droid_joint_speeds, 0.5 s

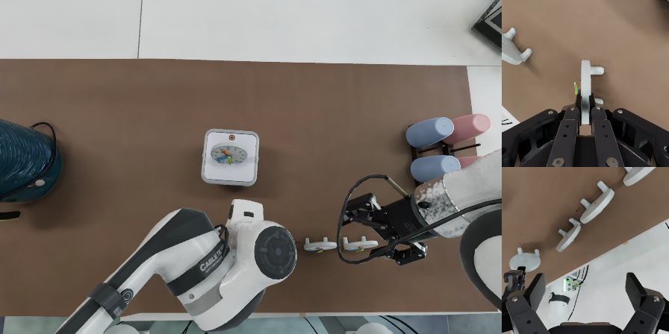R joints 15 -11 -6 -124 25 93 50, 385 -225 240, -38 39 -84, -72 -70 1, 87. L joints -33 9 -17 -118 11 109 -89, 360 75 103, -11 32 -94, 56 -77 -32, 11. Camera 467 7 765, 14 -1 -99, 0 -100 1

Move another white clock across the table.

[0.00, 0.00, 0.00, 0.00, 0.00, 0.00, 0.00, 0.00, 0.00, 0.03, 0.00, -0.02, 0.01, 0.04, -0.01, 1.00]
